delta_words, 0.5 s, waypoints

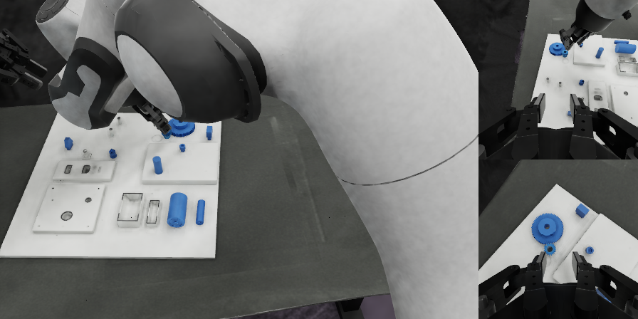R -164 630 700, 33 91 24, 62 -1 -78, 36. L -397 533 724, 70 71 6, 9 0 -100, 33. Camera 707, 0 73 68, 100 -1 0

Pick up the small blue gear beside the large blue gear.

R left 5 down 18 away 2 tipaway 13 ccw 17 tipright 11 close 1 L left 1 up 1 away 1 tipright 1 close 1
